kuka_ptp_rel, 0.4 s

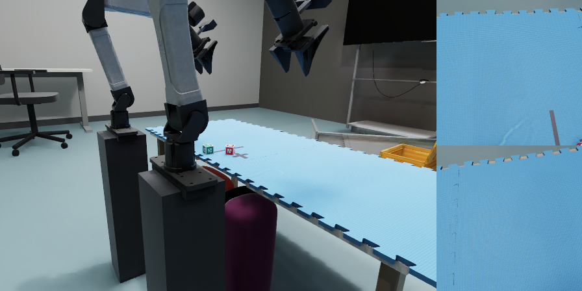R joints 2 81 78 -45 1 10, 356 -230 316, 67 1 -74, -10 -99 -11, 74. L joints -7 74 70 -42 -2 -2, 333 214 310, 70 -5 -71, -6 -100 1, 74. Camera -232 -749 312, 53 81 -27, 84 -55 1

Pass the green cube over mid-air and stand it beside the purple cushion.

R: PTP_REL {A1 -1.30, A2 17.78, A3 14.66, A4 -15.67, A5 -10.03, A6 23.11}
L: PTP_REL {A1 -10.82, A2 14.55, A3 6.61, A4 -11.96, A5 -0.46, A6 -7.75}
